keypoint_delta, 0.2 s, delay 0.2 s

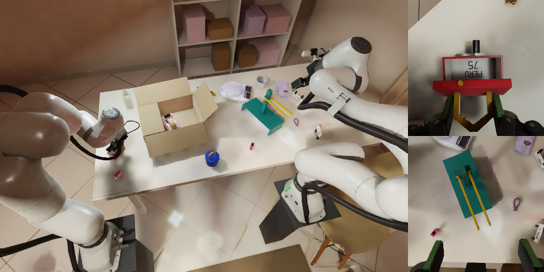R 448 692 775, -12 89 43, 97 0 25, 85. L -464 1005 647, -25 96 12, 43 0 90, 45. Camera 1084, 0 81 59, 100 0 0

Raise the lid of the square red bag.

R500500500496500499504500501 L500499504478499464513498536
